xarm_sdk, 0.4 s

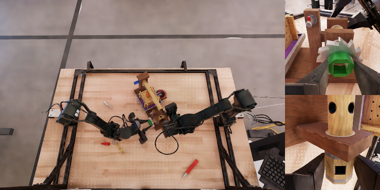R 37 -143 78, 65 27 -71, 63 34 70, 32. L -25 -17 75, 44 -86 -26, -89 -46 0, 30. Camera -298 5 1043, 43 1 -90, 1 -100 -1
right.set_servo_cartesian([37.4, -142.6, 77.7, 135.2, 3.1, 115.3])
right.set_gripper_position(340)
left.set_servo_cartesian([-24.7, -17.2, 75.4, -179.7, -74.6, -62.9])
left.set_gripper_position(319)

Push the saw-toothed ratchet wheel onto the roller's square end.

right.set_servo_cartesian([35.6, -141.5, 78.5, 135.3, 2.8, 115.4])
right.set_gripper_position(206)
left.set_servo_cartesian([-21.6, -23.3, 76.0, -180.2, -74.8, -62.3])
left.set_gripper_position(176)
